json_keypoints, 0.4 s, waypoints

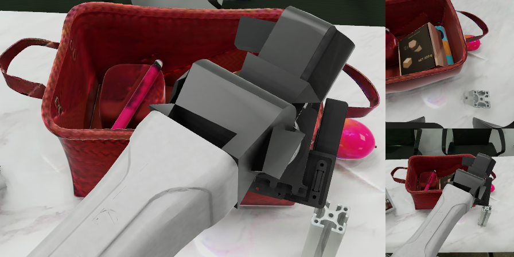R 179 -203 216, 52 -36 -77, -55 -84 2, 72. Camera -135 -39 711, 62 -17 -76, -26 -97 0
{"arm": {"points": [116.4, -159.3, 308.9, 204.3, -164.1, 215.3, 153.7, -241.2, 217.2]}}

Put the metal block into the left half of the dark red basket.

{"arm": {"points": [80.5, -217.4, 283.6, 162.5, -219.2, 184.6, 108.4, -293.9, 184.0]}}
